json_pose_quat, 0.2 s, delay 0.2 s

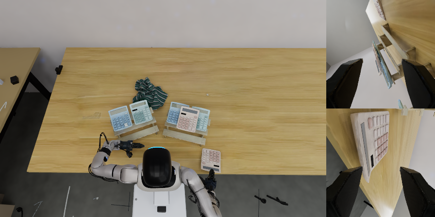R 53 -300 78, 83 -28 -48, 47 -9 88, 45. L 208 112 115, 6 -97 -22, 39 22 -90, 46. Camera -166 -20 1192, 51 0 -86, 0 -100 0
{"right": {"position": [0.053, -0.300, 0.078], "rotation": [0.426, 0.682, 0.523, 0.283], "gripper": 0.045}, "left": {"position": [0.208, 0.112, 0.115], "rotation": [0.145, 0.137, 0.768, -0.609], "gripper": 0.046}}

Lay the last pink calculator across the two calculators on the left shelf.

{"right": {"position": [0.060, -0.303, 0.059], "rotation": [0.425, 0.683, 0.522, 0.284], "gripper": 0.046}, "left": {"position": [0.208, 0.111, 0.115]}}
